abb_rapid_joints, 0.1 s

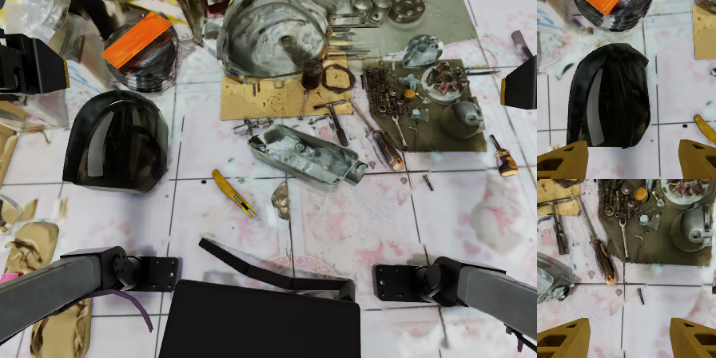R joints -9 77 91 -82 -6 -12, 271 -335 290, 39 4 -92, 8 -100 -1, 47. L joints 6 75 93 -81 3 5, 270 331 309, 45 0 -89, 2 -100 1, 55. Camera 53 5 570, 29 3 -96, 3 -100 -2
T_ROB_R: MoveAbsJ [-8.9,76.8,91.2,-82.2,-5.7,-12.0], vmax, fine, tool0;
T_ROB_R: g_MoveTo 47.2;
T_ROB_L: MoveAbsJ [6.5,74.6,92.6,-81.3,3.1,4.6], vmax, fine, tool0;
T_ROB_L: g_MoveTo 54.6;

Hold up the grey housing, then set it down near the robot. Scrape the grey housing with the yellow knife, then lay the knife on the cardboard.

T_ROB_R: MoveAbsJ [-3.7,73.0,86.3,-79.1,-6.0,-13.6], vmax, fine, tool0;
T_ROB_R: g_MoveTo 45.7;
T_ROB_L: MoveAbsJ [-1.0,71.2,87.9,-79.4,-3.0,-8.6], vmax, fine, tool0;
T_ROB_L: g_MoveTo 55.1;
